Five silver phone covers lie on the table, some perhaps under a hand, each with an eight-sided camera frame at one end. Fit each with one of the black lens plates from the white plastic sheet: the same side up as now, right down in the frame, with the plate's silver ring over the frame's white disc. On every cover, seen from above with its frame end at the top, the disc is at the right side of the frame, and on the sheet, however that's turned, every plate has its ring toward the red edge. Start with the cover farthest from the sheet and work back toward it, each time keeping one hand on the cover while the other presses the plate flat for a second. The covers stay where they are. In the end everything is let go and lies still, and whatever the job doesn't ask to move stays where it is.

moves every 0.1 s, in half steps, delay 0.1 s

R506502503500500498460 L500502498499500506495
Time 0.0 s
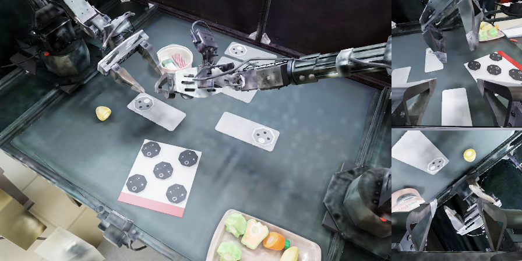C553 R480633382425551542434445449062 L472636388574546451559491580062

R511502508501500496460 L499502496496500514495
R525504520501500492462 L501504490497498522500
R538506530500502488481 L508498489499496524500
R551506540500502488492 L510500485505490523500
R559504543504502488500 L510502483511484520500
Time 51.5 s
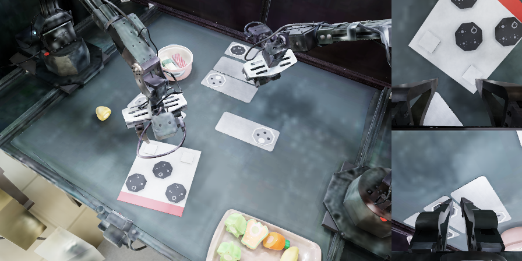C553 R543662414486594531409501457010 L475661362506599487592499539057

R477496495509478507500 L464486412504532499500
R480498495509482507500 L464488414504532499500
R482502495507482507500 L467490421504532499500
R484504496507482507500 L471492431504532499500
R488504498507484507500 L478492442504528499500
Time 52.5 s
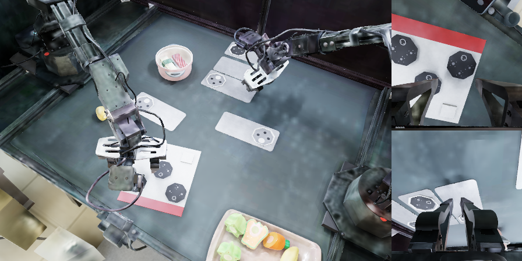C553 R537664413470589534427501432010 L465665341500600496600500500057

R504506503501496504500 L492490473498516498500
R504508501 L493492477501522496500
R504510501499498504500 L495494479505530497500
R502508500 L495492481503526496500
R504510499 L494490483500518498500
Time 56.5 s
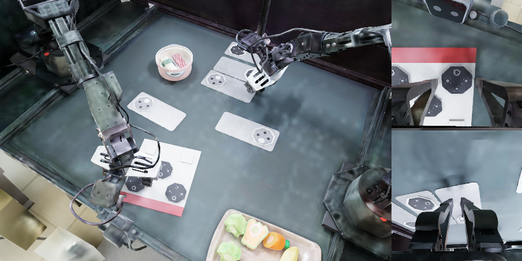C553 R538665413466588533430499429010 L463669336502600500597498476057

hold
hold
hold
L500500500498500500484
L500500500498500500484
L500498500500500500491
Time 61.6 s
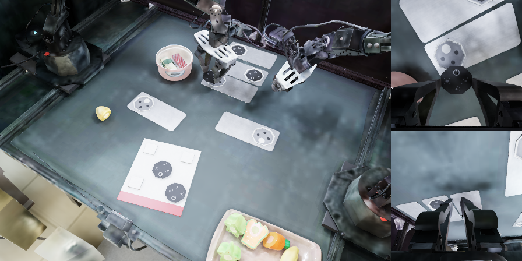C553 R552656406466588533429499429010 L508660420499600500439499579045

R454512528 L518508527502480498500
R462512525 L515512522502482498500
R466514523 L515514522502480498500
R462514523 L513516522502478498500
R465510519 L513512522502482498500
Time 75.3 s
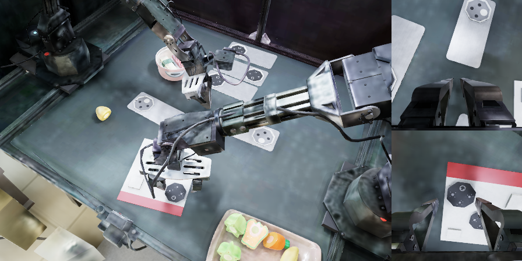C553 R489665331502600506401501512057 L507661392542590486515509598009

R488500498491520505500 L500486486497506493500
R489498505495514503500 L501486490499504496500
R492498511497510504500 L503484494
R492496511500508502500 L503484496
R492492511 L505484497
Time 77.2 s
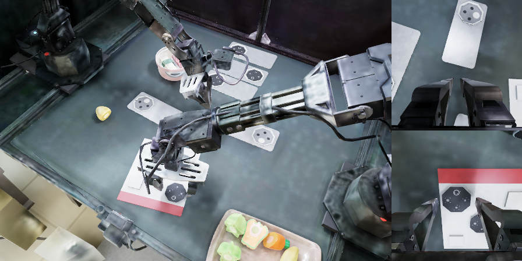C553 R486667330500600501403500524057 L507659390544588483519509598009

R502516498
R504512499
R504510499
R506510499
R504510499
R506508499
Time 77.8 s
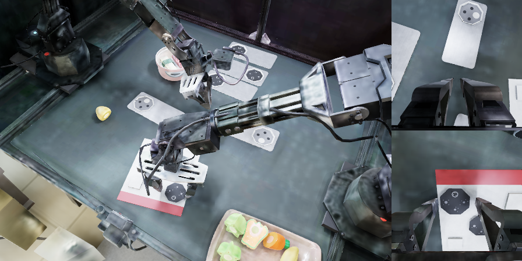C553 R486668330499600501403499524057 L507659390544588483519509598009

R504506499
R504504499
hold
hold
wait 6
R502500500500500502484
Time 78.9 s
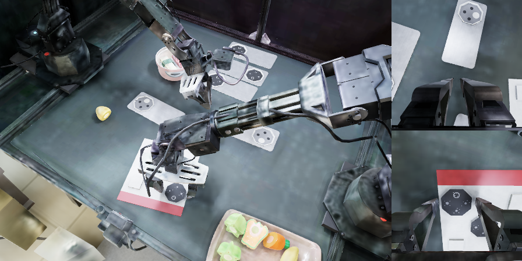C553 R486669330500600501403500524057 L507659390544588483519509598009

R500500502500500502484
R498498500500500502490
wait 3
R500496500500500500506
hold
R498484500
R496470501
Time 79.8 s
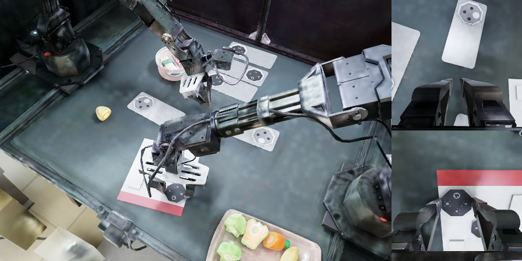C553 R487669330500600501403500524046 L507659390544588483519509598009

R503454508
R508442515501504504500
R528448532501506506500
R550464546501506504500
R550478544
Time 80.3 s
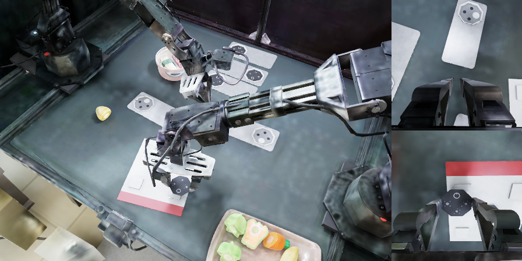C553 R491662332501600500403500526046 L507659390544588483519509598009

R552486546500504502500
R558492547500504500500
R563494551500506500500
R545494541
R547496539
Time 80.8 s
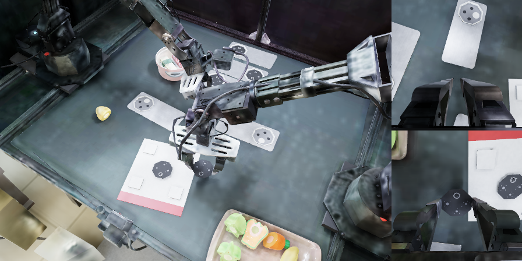C553 R504660343501600500405501530046 L507659390544588483519509598009

R555498542502502502500
R562496549502504502500
R547498541
R547500539500504500500
R555500540500502500500
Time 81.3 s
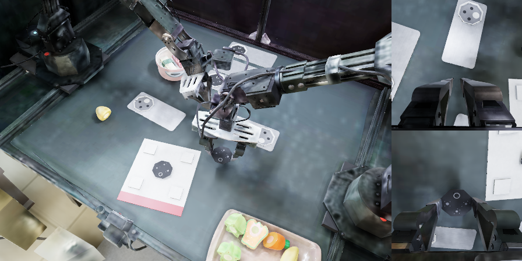C553 R515660351500600500405500533046 L507659390544588483519509598009

R564500549500504500500
R549500541
R547502539500506500500
R553502540
R564504549502504498500
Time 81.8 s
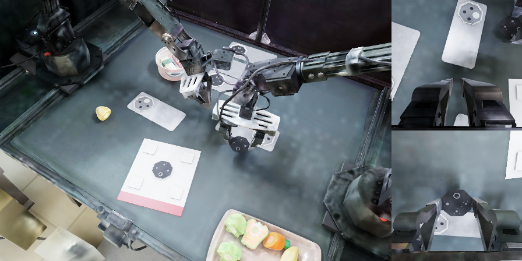C553 R527660360499600500406499535046 L507659390544588483519509598009

R545502539
R544508535500506500500 L517506492500504498500
R546512533 L530512486502508498500
R546512535500506500500 L532518486504508499500
R534514529500506498500 L532526488506508501500
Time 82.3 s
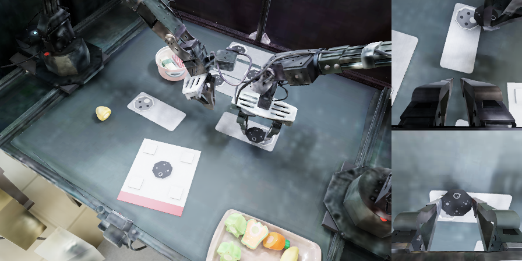C553 R538661368499600500407499538046 L510659388545588482522508597009

R522516517 L530526488506510501500
R516516512 L528526490506510501500
R515516510498502498500 L523522491506508501500
R513516510 L519520493504506501500
R511516508 L515518494504506501500
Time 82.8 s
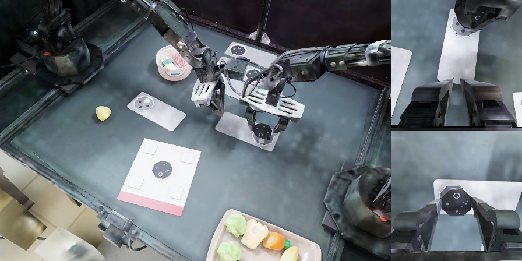C553 R542662371499600501408498540046 L516662386545588482528505596009

R508514503 L509516495
R508518501498502498500 L507516497506508501500
R508524501498504498500 L506518499508514499500
R506522503 L505518497508514499500
R504520503 L503516496506508501500
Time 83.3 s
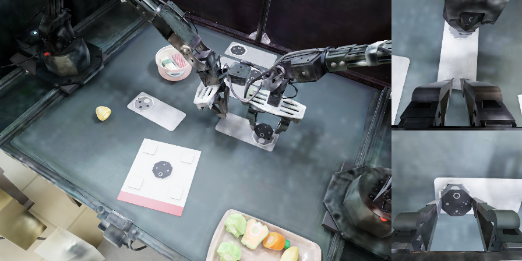C553 R543664372498600502409498541046 L519663385545588482535501594009

R504518501498504498500 L502514498504506501500
R504516501 L500512498
R504512501 L500512500
R504512499 L500512498
R504512499 L500512498
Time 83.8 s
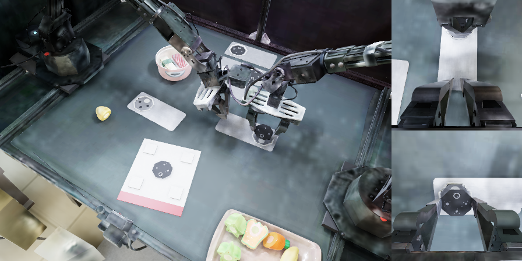C553 R543665373498600502410498543046 L519664385545588483538499593009

R504512501 L500508500
R502508500
R502504500
hold
hold
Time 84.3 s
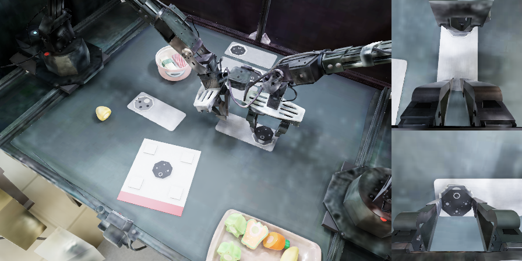C553 R544666372499600501410499543046 L519665385544588483538499592009

hold
R500502502 L500504500
R500508500 L500510500
R500508502 L500514500
R500510500 L498516500
R502508500 L496516501
R502506498 L496518501
R502506498 L493520503
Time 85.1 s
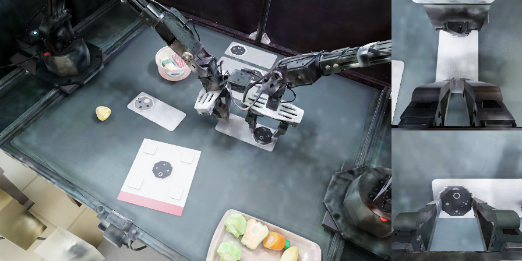C553 R544668373499600501410499543046 L520667385545588482538499592009

L493518503
L493514505
L491510505
L491510505
L491510505
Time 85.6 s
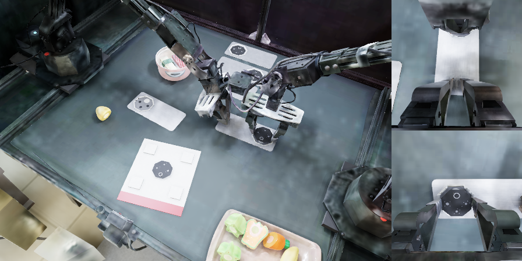C553 R544668373499600501410499543046 L520669384545587482538499592009

L491510505
L493506505
L493506503
L493506503
L495504503
R500500500498500500514 L495504503
R500500498498500500507 L495504503
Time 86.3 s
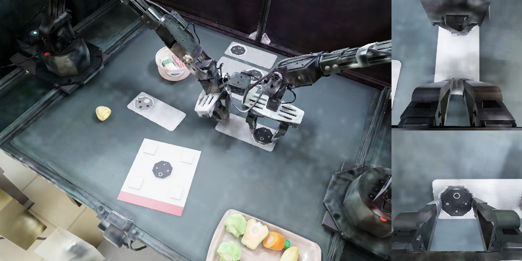C553 R544669373500600501410499543048 L520669385545587482538499592009

L495504503
L495504503
L495504503
L495504503
L495504503
R498498502 L495504503
R498496500 L495504503
R498496502 L495504503
R498496502 L495504503
R498496502 L495504503
R497496504 L495504503
R497496504 L495504503
R498496502 L495504503
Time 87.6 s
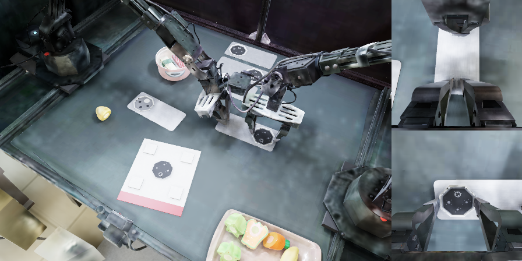C553 R544669372500600500410500543053 L520669385545587482538499592009

R497496504 L495504503
R497496504 L495504503
R498498502 L495504503
L495504503
L495504503
R500498500502500500462 L495504503
R498498500502500500462 L495504503
R498498502502500500476 L495504503
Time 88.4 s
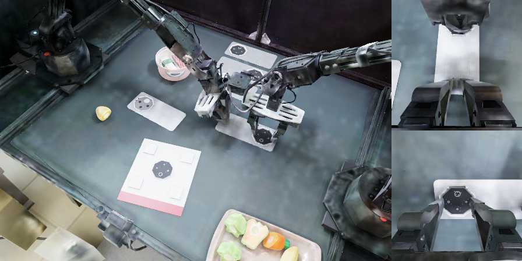C553 R544668373500600500410500543030 L520669385545587482538499592009

R498498500500500500494 L495504503
L495504503
L495504503
L495504503
R498504500 L495504503
R498508500 L495504503
R498512500 L495504503
R500516498 L495504503
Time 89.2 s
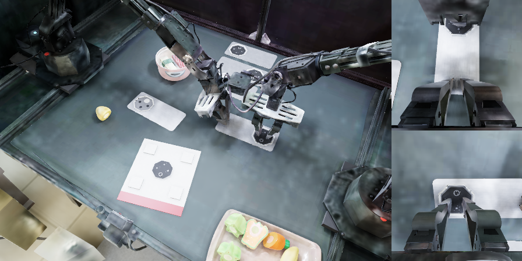C553 R544668373499600501410499543015 L520669385545587482538499592009

R501514496 L495504503
R503514494 L495504503
R503512494 L495504503
R505510495 L495504503
R505510493 L495504503
R505510493 L495504503
R503510494 L495504503
R505508495 L495504503
R505508495 L495504503
R505508493 L495504503
R505508495 L495504503
R505508495 L495504503
R505508495 L495504503
R505508495 L495504503
R505508495 L495504503
R505508495 L495504503
R505508493 L495504503
R505508495 L495504503
R500494498498498498495 L500486500500498502540
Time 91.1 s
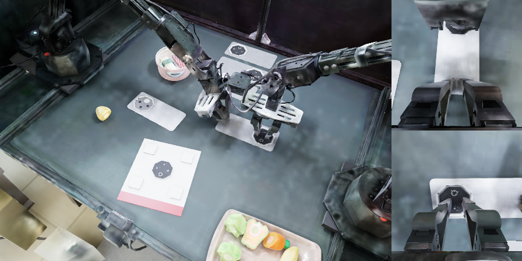C553 R543669374499600502410498543015 L520669385545587482538499592009

R498478502498498498495 L504468499500500502540
R496462501504490501500 L497448493503506507535
R493448505512482504500 L495426491503510507516
R493450505517474508500 L484412471503514507505
R496462501519472509500 L472414458503516507500
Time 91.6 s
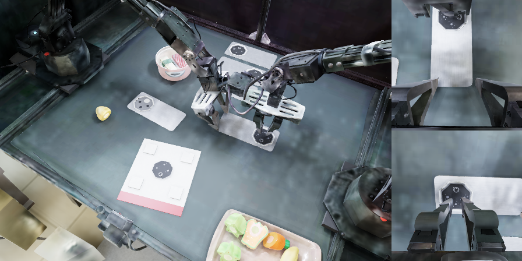C553 R543664373499600503408498538011 L516665383537591483543499590057

R502474498517474507500 L465426451503516505500
R497482495515476506500 L458440443501518504500
R493486493513476508500 L454450441501518504500
R491488493513474508500 L450454438503516505500
R493492495511482506500 L468458453502512500500
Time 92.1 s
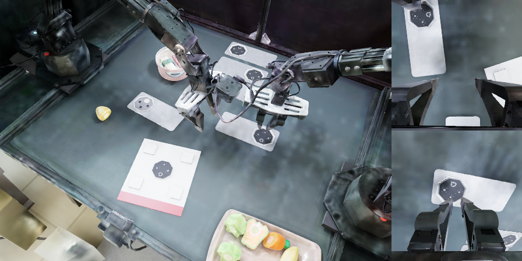C553 R542660373492599513403489520011 L505658374527595484554499584057

R481486491511482506500 L469462451502512500500
R469480490511478508500 L463468448502512502500
R462474486513472510500 L454470439503514505500
R473480492509480507500 L471470451502510500500
R465476491509482507500 L469480451502510500500
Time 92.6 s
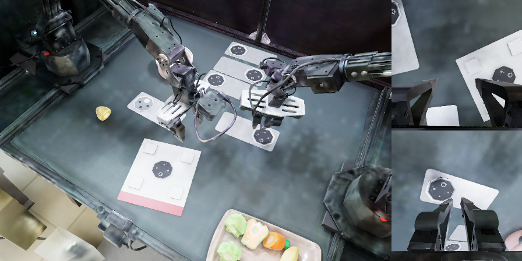C553 R538657372485597519401484506011 L495656365520597485562499578057

R455470490511480510500 L465488451504512503500
R441462486514474512500 L456494443505514507500
R433456488516470516500 L452508437507518509500
R437456491516470516500 L456518443509518507500
R442460494514474516500 L466516453507516507500
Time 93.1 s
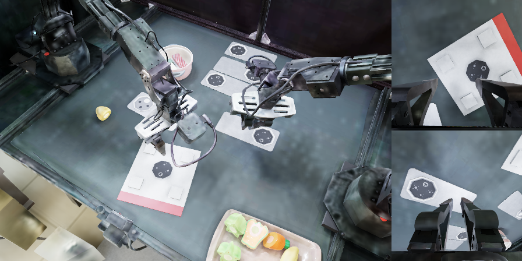C553 R528652368475594522403478487011 L484657353513599489572499570057

R452464495512478516500 L477516464507514505500
R460468496510480516500 L488514474507514505500
R466470497510482514500 L491512479505512505500
R470474498508484511500 L495508481504512503500
R478478499507488509500 L498500484502508500500
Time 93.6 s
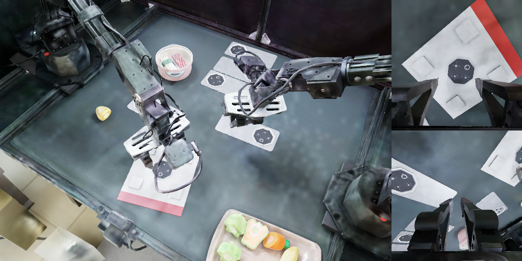C553 R522649367465591523408472473011 L478662348506600494578499562057

R480478499505492509500 L502500488504508503500
R482480501505494507500 L503504490506510503500
R482480501505494507500 L503506490505512505500
R482480501505494507500 L503502490504512503500
R486482502503496507500 L503500490504508501500
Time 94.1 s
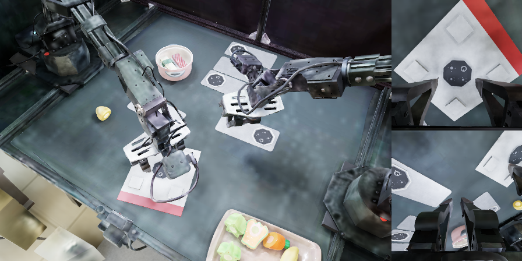C553 R519648366462589523410470467011 L477665347502600499583499556057

R488482502503496505500 L503498490502506500500
R488482502503496505500 L505494491
R489484505503498505500 L507490493
R490484503503498505500 L507488493
R492486503 L507488493
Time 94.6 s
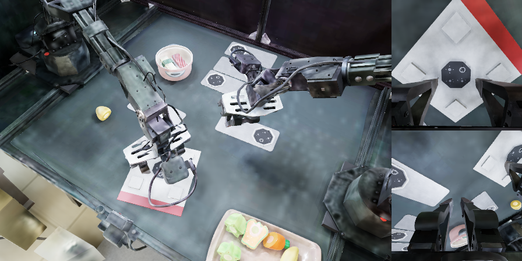C553 R518647366460589523411469466011 L477667347501600501585499552057

R494492501 L507490493
R498496502 L507492495
L505494497
hold
hold
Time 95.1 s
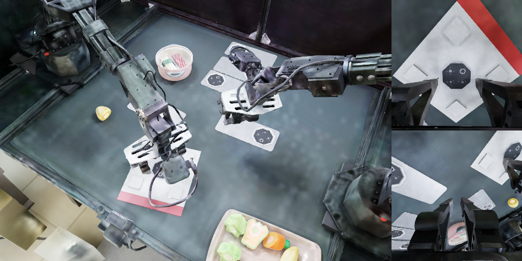C553 R517645366459588524412468465011 L478666346501600500585499552057

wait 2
L500506500
L500512502
L500512502
L497516504
L497522506
L495520505
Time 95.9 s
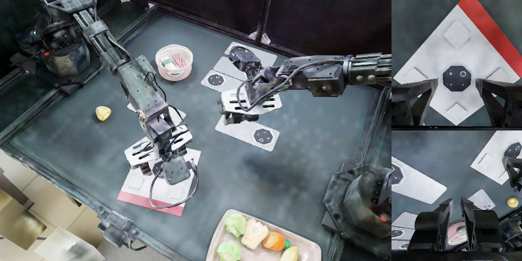C553 R517645366459588524412468465011 L478666345502600499585498552057

L495518507
L495516507
L495512507
L493512509
L495510507
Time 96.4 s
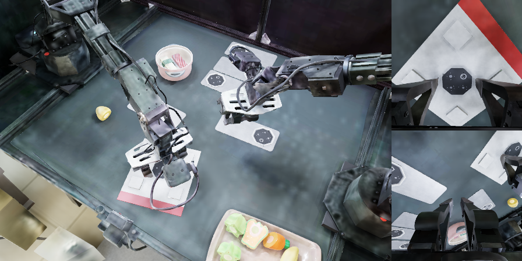C553 R517645366459588524412468465011 L479668345502600499585498552057

L495510507
L495506505
L497504504
hold
hold
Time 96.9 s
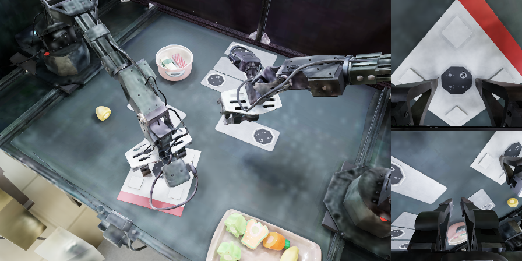C553 R517645366459588524412468465011 L478669346502600500585499552057

hold
L500500502500500500484
L500500502500500500484
L500500500500500500491
hold
hold
